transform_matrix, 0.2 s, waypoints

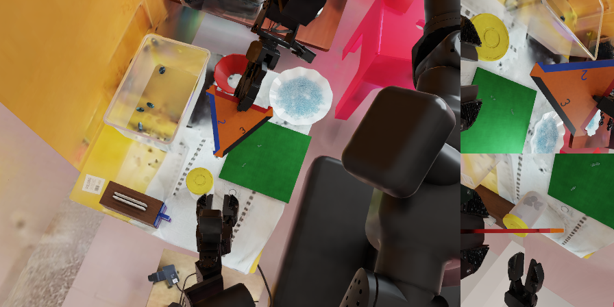R 382 -166 223, 13 86 -50, -48 49 72, 4. L 362 68 156, 21 -80 -57, -96 -28 5, 28. Camera 252 300 1317, 10 -29 -95, -95 -32 0
right matrix: -0.866 -0.481 0.133 0.382 -0.142 0.493 0.859 -0.166 -0.479 0.725 -0.495 0.223; gripper: 0.004
left matrix: 0.202 -0.957 0.206 0.362 -0.531 -0.284 -0.798 0.068 0.823 0.052 -0.566 0.156; gripper: 0.028

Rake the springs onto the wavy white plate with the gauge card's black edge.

right matrix: -0.778 -0.618 0.115 0.375 -0.227 0.448 0.865 -0.169 -0.586 0.646 -0.489 0.216; gripper: 0.000
left matrix: 0.146 -0.978 0.152 0.363 -0.527 -0.207 -0.825 0.053 0.837 0.041 -0.545 0.156
